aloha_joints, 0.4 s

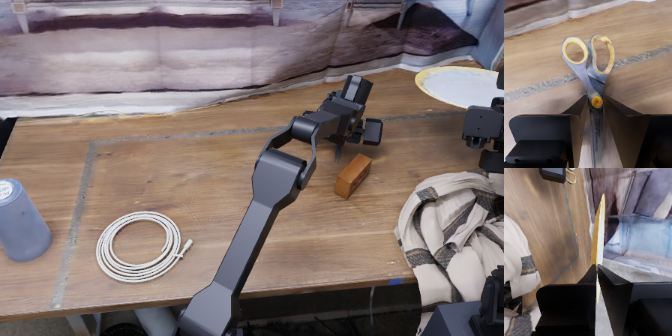R joints -14 53 41 -14 0 -90, 320 -328 235, 87 -21 -44, 43 -10 90, 1. L joints -37 149 122 -18 -13 -13, 546 -119 25, 68 -23 -69, -32 -95 0, 18. Camera -317 214 768, 71 -9 -70, -12 -99 0
[-0.652, 2.608, 2.133, -0.318, -0.228, -0.231, 0.21, -0.239, 0.923, 0.722, -0.252, -0.006, -1.571, 0.01]

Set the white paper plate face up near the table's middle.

[-0.652, 2.619, 2.120, -0.298, -0.228, -0.231, 0.41, -0.239, 0.923, 0.722, -0.252, -0.006, -1.571, 0.00]
